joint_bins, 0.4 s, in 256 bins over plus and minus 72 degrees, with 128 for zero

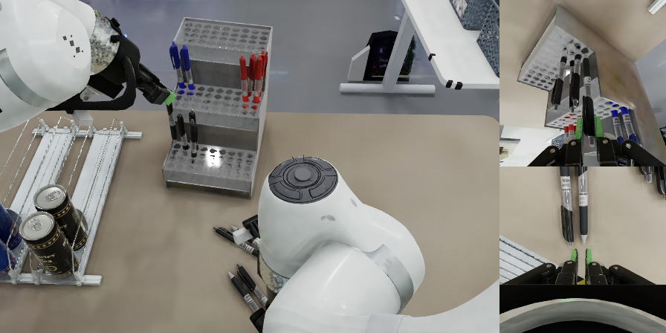R joints 23 -9 30 -146 7 136 15, 255 -73 49, -5 -4 -100, 56 -83 0, 9. L joints -17 3 -3 -121 -36 150 -117, 615 144 202, 33 -48 -81, 82 58 -1, 15. Camera 8 5 719, 65 -2 -76, 0 -100 2

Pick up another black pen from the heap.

128 127 128 123 128 137 127 27 128 130 128 128 126 130 130 0
